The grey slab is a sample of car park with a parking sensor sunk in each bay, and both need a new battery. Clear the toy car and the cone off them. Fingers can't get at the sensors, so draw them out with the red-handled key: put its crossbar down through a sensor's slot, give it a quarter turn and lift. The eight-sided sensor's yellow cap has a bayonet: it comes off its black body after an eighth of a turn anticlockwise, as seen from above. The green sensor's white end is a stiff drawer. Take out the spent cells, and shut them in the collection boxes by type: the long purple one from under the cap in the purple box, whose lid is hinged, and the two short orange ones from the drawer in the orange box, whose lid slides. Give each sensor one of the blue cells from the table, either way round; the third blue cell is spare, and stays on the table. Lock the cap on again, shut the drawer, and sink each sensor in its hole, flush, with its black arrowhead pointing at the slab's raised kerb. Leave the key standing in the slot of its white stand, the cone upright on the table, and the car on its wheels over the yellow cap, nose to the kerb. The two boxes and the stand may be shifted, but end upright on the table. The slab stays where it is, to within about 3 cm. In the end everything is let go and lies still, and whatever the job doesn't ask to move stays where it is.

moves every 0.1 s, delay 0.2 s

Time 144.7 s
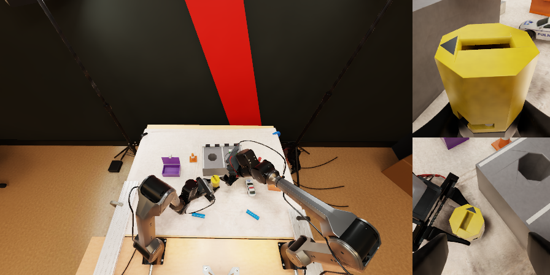C551 R519681345446578532552501585069 L510712345579538548552499415046

R482523498500481498500
R486518499500485499500
R487513499500490500500
R488509500501493501500
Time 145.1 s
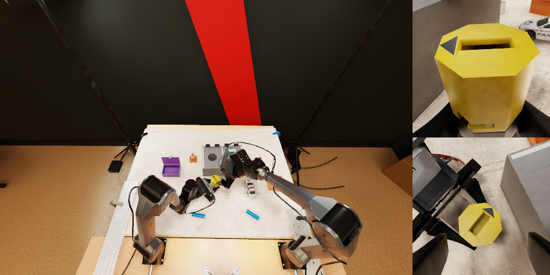C551 R514690345443580518531500595069 L510712345579538548552499415046

R488506500501496501500
R488504501501496502500
R489503502501497502500
R490503502501498502500
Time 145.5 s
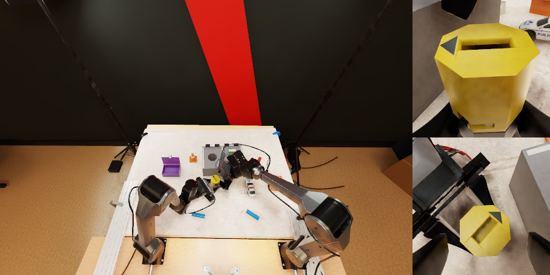C551 R511695344443581514525501597069 L510712345579538548552499415046

R491502502
R491501501
R492501501
R494500501
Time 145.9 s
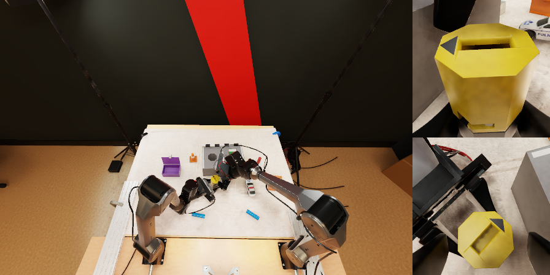C551 R509697345443581514524501597069 L510712345579538548552499415046

R495498501
R496497501
R496497501
R496497501
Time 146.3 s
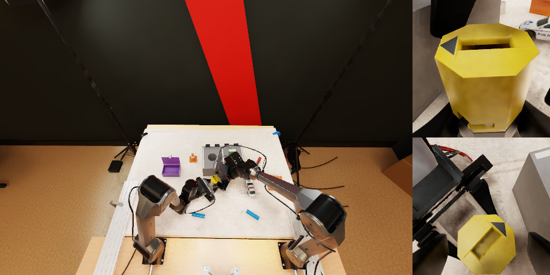C551 R509698345443581514524501597069 L510712345579538548552499415046

R497497501
R498498500
hold
hold
hold
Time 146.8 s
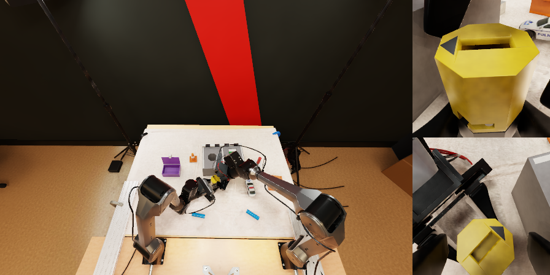C551 R508697345442580514523500597069 L510712345579538548552499415046

hold
hold
R500500500500500500460
R500500500500500500460
R500500500500500500460
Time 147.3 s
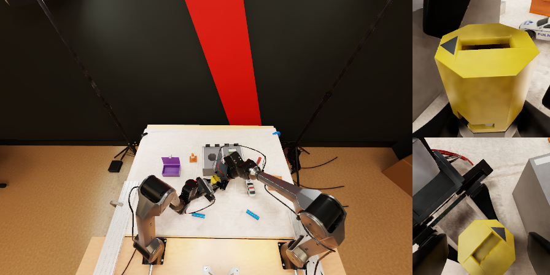C551 R508697345442580514523500597063 L510712345579538548552499415046

R501500501500500499460
R501500501500500499460
R501500501500500500460
hold
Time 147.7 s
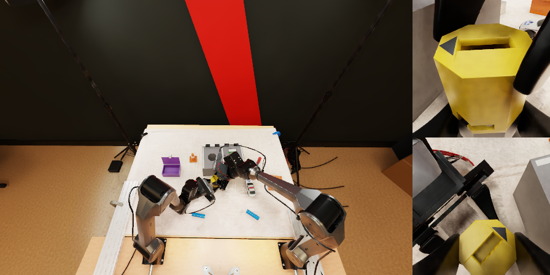C551 R507697345441580513523501597046 L510712345579538548552499415046

hold
R499500499500495500490
R499500499501491500490
R499500498501484500490
R500500498501480500490
R500500498500477500490
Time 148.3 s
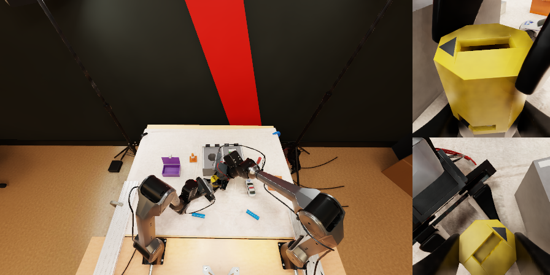C551 R507697345441580510518500598046 L510712346579538548552499415046

R500500498500476500490
R501500497500476500490
R501500497501476501490
R501500497501475501490
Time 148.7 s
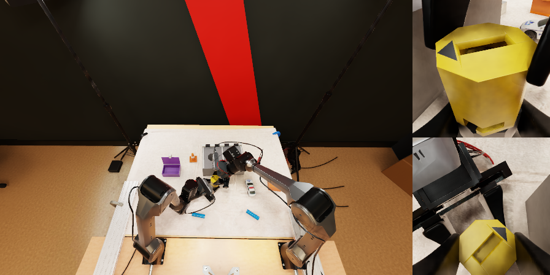C551 R507697345441581496495501600046 L510712346579538548553499415046

R501500497501475501490
R502500497500476500490
R502500497500476500490
R502500496500479501490
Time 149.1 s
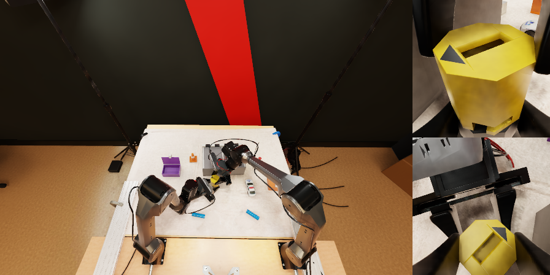C551 R507697345444580481469501595046 L510712346579538548553499415046

R502500497500482501490
R502501497500488501490
R502501498500494501490
R502492498
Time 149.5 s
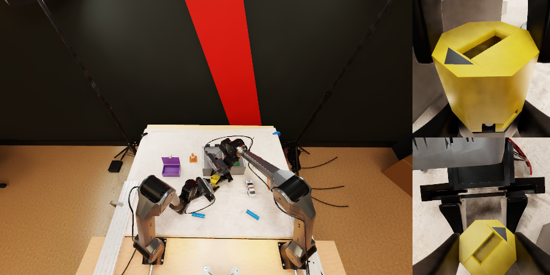C551 R507697344449580470450501586046 L510712346579538549553499415046

R502484498
R502477498
R502473498
R502474498
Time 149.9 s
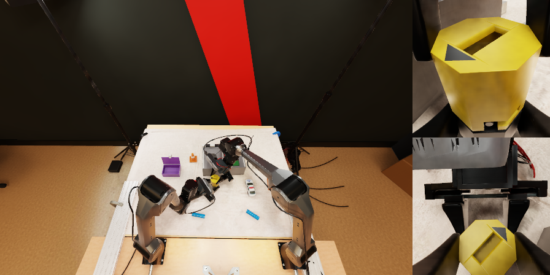C551 R507695344450580468447501585046 L510712346579538549553499415046

R502477498
R503482497
R503485496
R503488496
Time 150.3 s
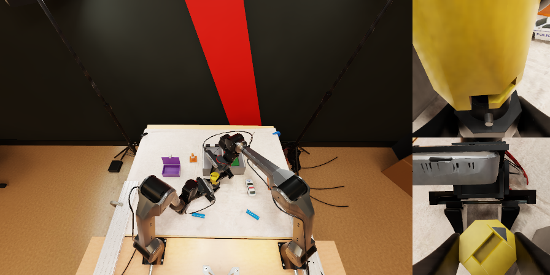C551 R507690345450580468447501585046 L510712345579538548552500414046

R503490497
R503492497
R503492497
R503492497
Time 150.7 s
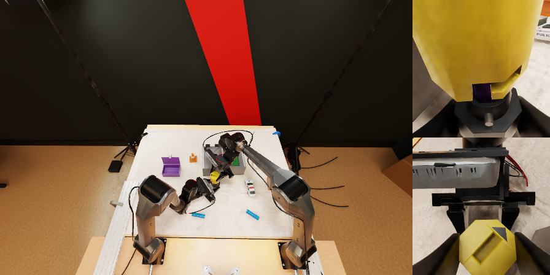C551 R507688345450580468447501585046 L510712345579538548552500414046

R503492497
R502494498
R502497499
hold
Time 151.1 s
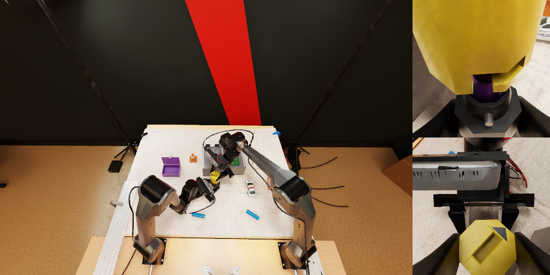C551 R507687344449580468447500585046 L510712345579538548552500414046

hold
hold
hold
hold
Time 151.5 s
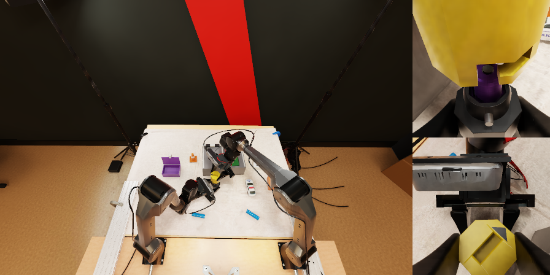C551 R508686344449580468447500585046 L510712345579538548552500414046

R505499502499504501490 L500500500500500500517
R510498505498508502490 L500500500500500500517
R517498507497515503490 L500500500500500500515
R520498509497519504490
R522500504498522505490 L500494500498500503500
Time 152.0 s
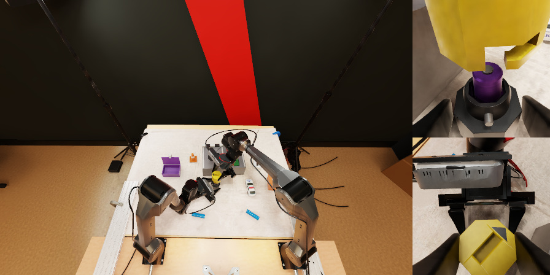C551 R510685344447579469450501587046 L510712345579538548552500414060

R522501499498522506490 L499488500496500506500
R522502495498522506490 L499481501494500510500
R522502493499522507490 L498478502493499512500
R522504493499523507490 L498480501495499511484
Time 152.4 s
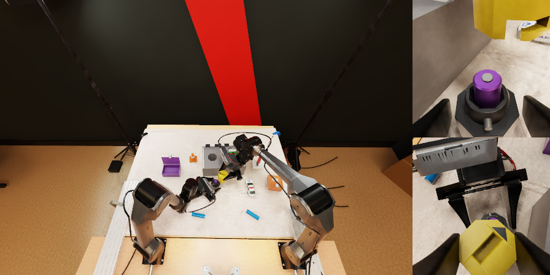C551 R518684344437575480472501596046 L510709345578542547552498415061

R521505494500523507490 L498484500496500508484
R519509496500522506490 L500489499498500505491
R516511497500520506490 L501491499500501503500
R511510499500516505490 L501493500
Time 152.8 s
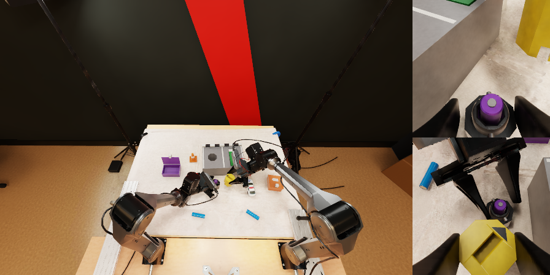C551 R526685340430571496496501600046 L509703345573552544553498415047

R509510500501513504490 L501493500
R507509501501511503490 L502493501
R506508502501510502490 L502493501
R505507503501509501490 L502494501
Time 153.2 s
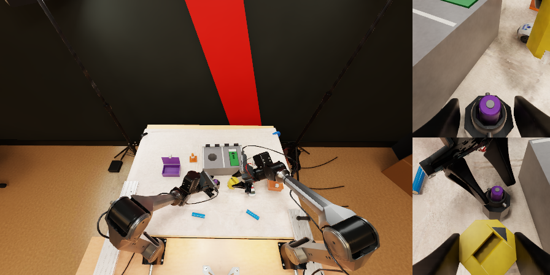C551 R530688338427568507512502599046 L509702345573553543553497415047

R506507503502508501490 L502495501
R506508503502508501490 L502496501
R505507503501507501490 L502496501
R504506503501506501490 L501497501
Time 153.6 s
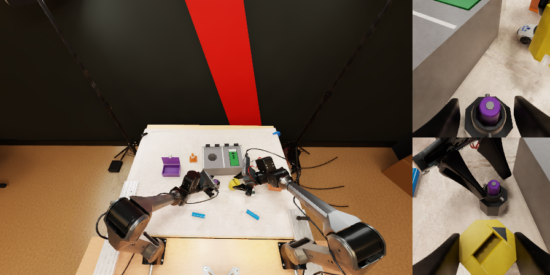C551 R532690337426565515521502598046 L509701345573553543553498415047

R504505503501506500490 L501498501
R503504504501505500490
R502503504501504499490
R501502504
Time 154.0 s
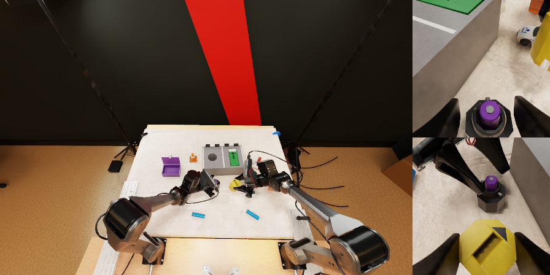C551 R533692336426564518525502597046 L510700345573553544552499415047

R501502504
R501502504
R501502503
R500502501
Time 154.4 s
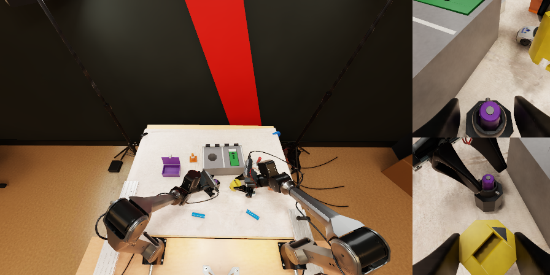C551 R533692337426565520527501596046 L510700345573553544552500415047

hold
hold
hold
hold
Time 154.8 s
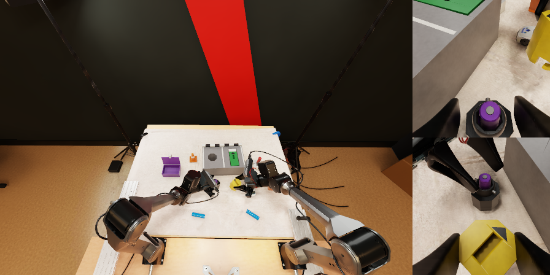C551 R533692337427565521529501596046 L510700345573553544552500415047

L500500500500499500460
L500500500500499500460
L499500500500500500467
L499500500500500500482
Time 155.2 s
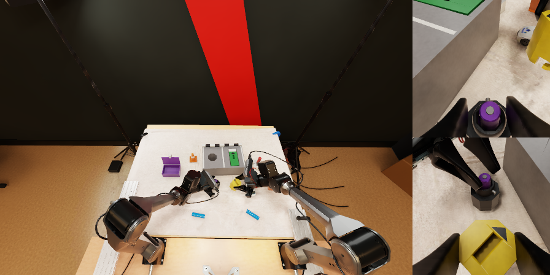C551 R533692337427565521529501596046 L510700345572553544552500415025

L499500500500500500483
L499500500500500500483
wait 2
L500491500
L501482499
L501473500
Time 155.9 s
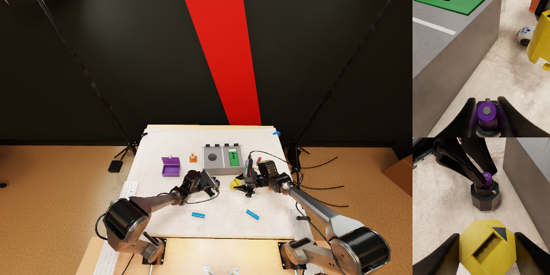C551 R533692337427565521529501596046 L510700345572553544552500415018

L502467501
L500467502
L498469502499500501490
L489483504498502507490
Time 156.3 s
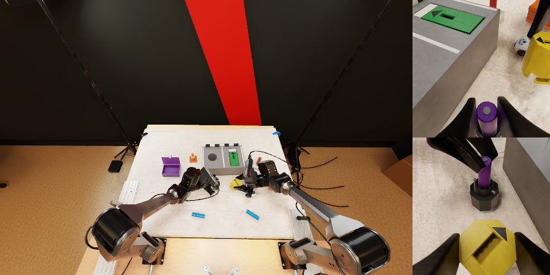C551 R533692337427565521529501596046 L510692345572553544552500415018

L480495505498504513490
L469505507498505519490
L464509508497506522490
L462509508497505523490
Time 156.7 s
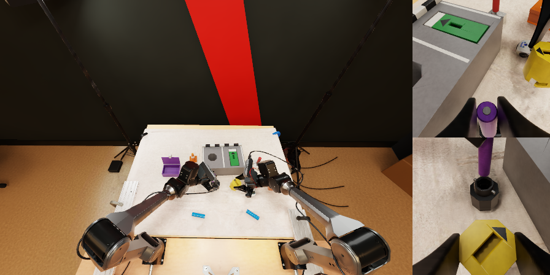C551 R533692337427565521529501596046 L506686347568560542551503414018

L461508509498505523490
L460510510498504524490
L459512510498503524490
L458513510498502525490
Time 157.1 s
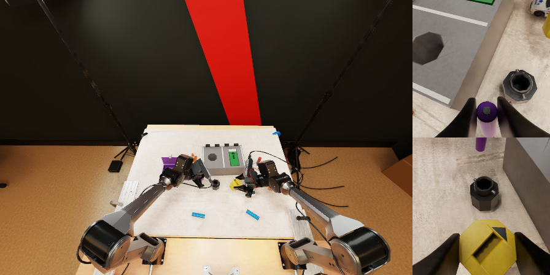C551 R533692337427565521529501596046 L496687349556573538544512411018

L458513510499502525490
L458512510499501524490
L458512510500501524490
L457512510500500524490
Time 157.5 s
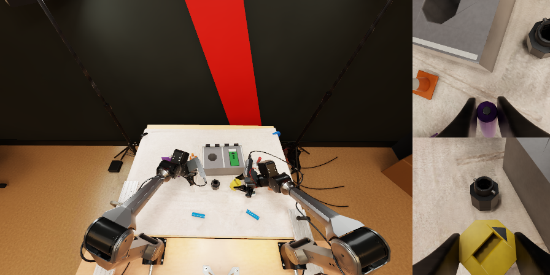C551 R533692337427565521529501596046 L481690354534586537535525410018

L457511511500500524490
L460510510501499522490
L465509509501499519490
L471508507501498516490
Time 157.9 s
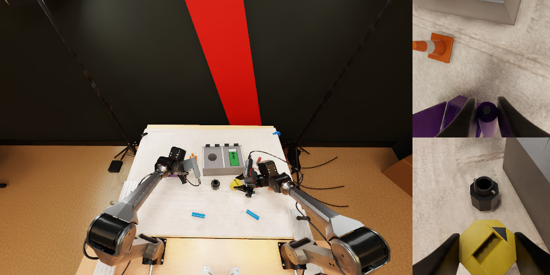C551 R533692337427565521529501596046 L468692357512591539527535410017

L481506505500499510490
L484506505500499509490
L486506505500499508490
L485506505501499508490
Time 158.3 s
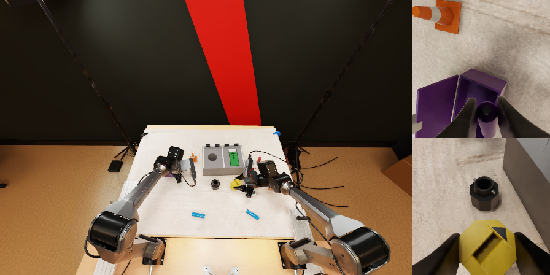C551 R533692337427565521529501596046 L460694359499591541522540411017

L486505505501499507490
L487505504501499506490
L488506503500499506490
L490507502500499505490
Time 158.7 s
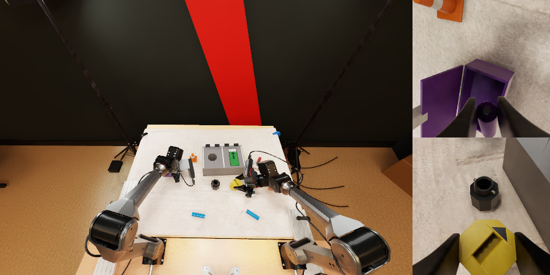C551 R533692337427565521529501596046 L457694361492590542520543412017

L491508501499499505490
L491508501499499505490
L493508500499499504490
L495507500
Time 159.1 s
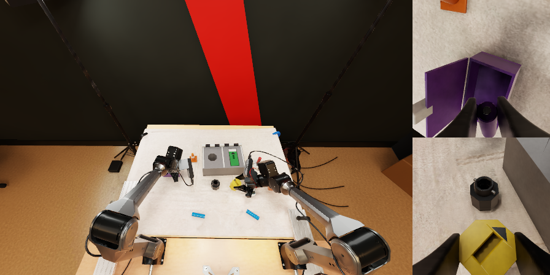C551 R533692337427565521529501596046 L454694362488589543518545413017

L496507500
L497507500
L497507499
L497507499
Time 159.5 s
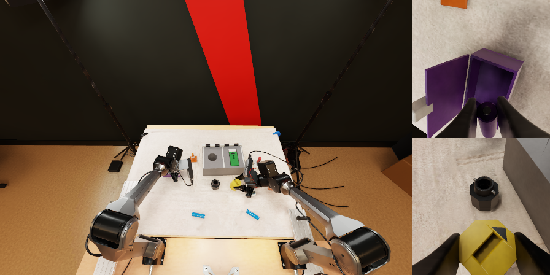C551 R533692337427565521529501596046 L454694362487589544518546413017

L497506499
L498504500
hold
hold
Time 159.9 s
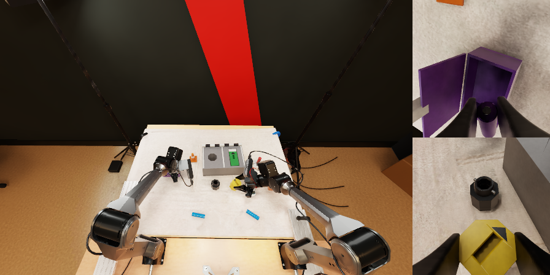C551 R533692337427565521529501596046 L453695362486589543518545412017

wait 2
L499506503
L497511506
L496517508
L496517508
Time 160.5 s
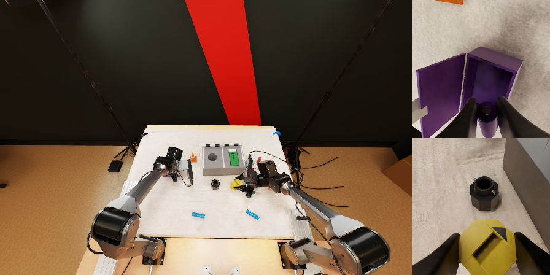C551 R533692337427565521529501596046 L453697362485589543518545412017

L497515508
L499510506
L499508505
L499507504
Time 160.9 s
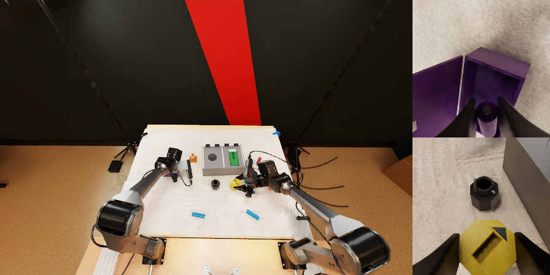C551 R533692337427565521529501596046 L451702365484589543518545412017

L499508504
L500506502
L500506502
L500506502
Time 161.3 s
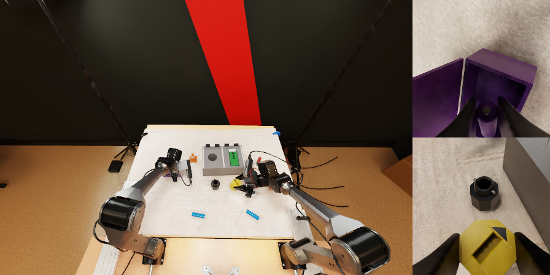C551 R533692337427565521529501596046 L450704366484589543518545413017

L500506502
L501505502
L501503501
L502501500
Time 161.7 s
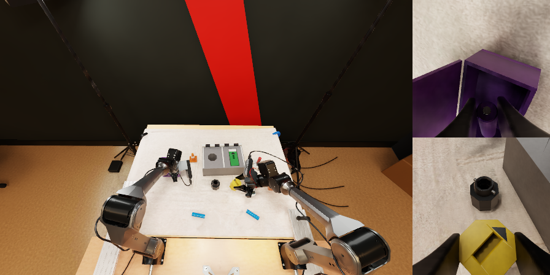C551 R533692337427565521529501596046 L450706367484589543518545413017

hold
L502500500
L502500500
hold
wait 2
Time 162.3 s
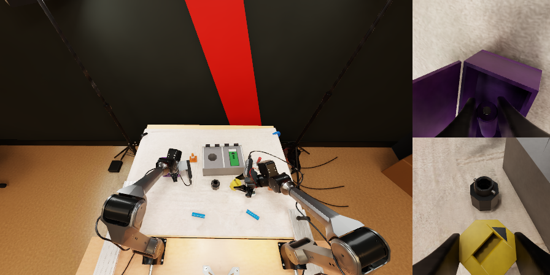C551 R533692337427565521529501596046 L450706367484589543518545413017

hold
hold
hold
L500500500500500500514
